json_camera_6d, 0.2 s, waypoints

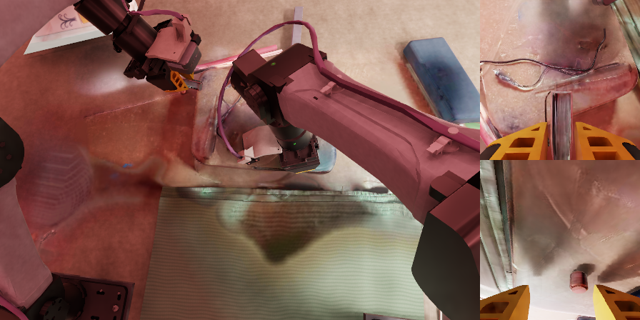R 118 -19 553, 33 27 90, -12 -94 33, 39. L -100 -144 519, 58 44 69, -39 89 -24, 15. Camera 552, -5 -26 -96
{"right": {"position": [0.118, -0.019, 0.553], "rotation": [-0.936, 0.221, 0.274, -0.125, -0.936, 0.329], "gripper": 0.039}, "left": {"position": [-0.100, -0.144, 0.519], "rotation": [0.719, 0.129, -0.682, -0.388, 0.889, -0.241], "gripper": 0.015}}

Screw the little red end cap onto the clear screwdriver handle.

{"right": {"position": [0.105, -0.030, 0.546], "rotation": [-0.984, 0.175, 0.038, -0.160, -0.954, 0.255], "gripper": 0.040}, "left": {"position": [-0.100, -0.144, 0.519], "rotation": [0.720, 0.129, -0.682, -0.388, 0.889, -0.242], "gripper": 0.000}}
